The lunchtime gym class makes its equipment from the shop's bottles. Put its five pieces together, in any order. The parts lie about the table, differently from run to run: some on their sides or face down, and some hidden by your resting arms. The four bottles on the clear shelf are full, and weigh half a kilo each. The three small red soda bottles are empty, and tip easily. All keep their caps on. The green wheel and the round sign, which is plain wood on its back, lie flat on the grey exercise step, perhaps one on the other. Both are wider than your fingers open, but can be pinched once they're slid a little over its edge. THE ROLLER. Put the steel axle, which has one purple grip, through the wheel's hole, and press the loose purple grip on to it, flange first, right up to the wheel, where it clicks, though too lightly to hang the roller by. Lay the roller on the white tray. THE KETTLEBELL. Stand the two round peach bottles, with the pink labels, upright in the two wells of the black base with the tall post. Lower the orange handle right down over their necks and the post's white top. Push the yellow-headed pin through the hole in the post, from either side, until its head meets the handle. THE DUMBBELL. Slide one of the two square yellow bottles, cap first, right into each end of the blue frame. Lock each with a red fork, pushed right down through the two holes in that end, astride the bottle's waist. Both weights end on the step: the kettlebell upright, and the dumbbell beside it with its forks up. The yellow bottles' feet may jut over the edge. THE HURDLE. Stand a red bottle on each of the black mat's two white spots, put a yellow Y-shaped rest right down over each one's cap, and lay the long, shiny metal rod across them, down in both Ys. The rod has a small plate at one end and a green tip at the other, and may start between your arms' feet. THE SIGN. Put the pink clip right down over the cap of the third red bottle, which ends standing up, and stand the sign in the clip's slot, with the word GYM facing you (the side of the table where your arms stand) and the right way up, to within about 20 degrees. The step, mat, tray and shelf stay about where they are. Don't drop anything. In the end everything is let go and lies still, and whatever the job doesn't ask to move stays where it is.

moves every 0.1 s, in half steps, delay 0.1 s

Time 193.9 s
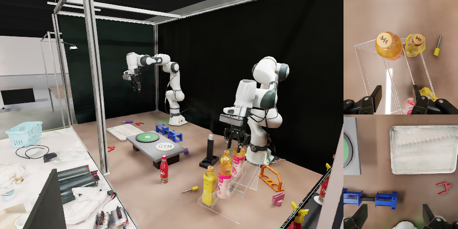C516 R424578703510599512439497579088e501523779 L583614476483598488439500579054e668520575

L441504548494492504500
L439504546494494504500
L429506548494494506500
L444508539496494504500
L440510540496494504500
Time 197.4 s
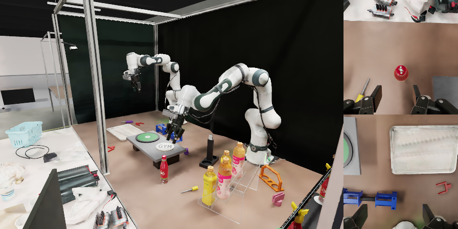C516 R424578703510599512439497579088e501523779 L503622520467591476437498578054e635528563

L473530490494496500500
L475532489494494500500
L475534489494494500500
L475536489494496500500
L477532489496496500500
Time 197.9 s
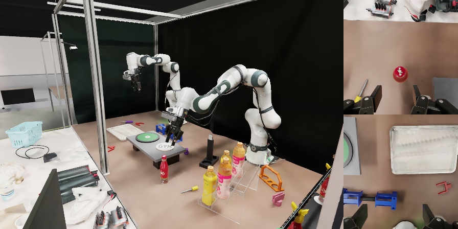C516 R424578703510599512439497579088e501523779 L502625520467591476437498578054e633529562

L479526489496496500500
L481520491496496500500
L481516491494496500500
L482514493494496500500
L484514493494496500500
L484516493494496500500
L484516493496496500500
L484516493496496500500
L484516493496496500500
L484516493496496500500
L486518493496496500500
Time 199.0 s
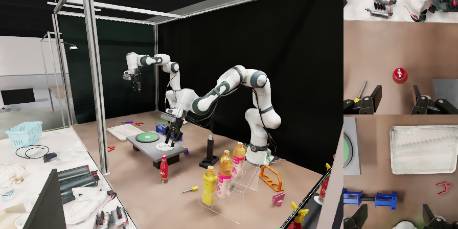C516 R424578703510599512439497579088e501523779 L501627519467591476437498578054e631530561

L486516495496496500500
L488512499
L492508498
L494504496
L496502496
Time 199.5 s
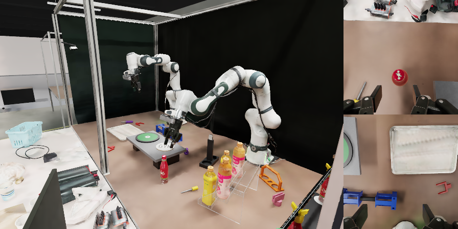C516 R424578703510599512439497579088e501523779 L500629519467591475437499577054e630531561

L496502496
L496502498
L496504498
L496504498
L496504498
L498504498
L498502496
L498502498
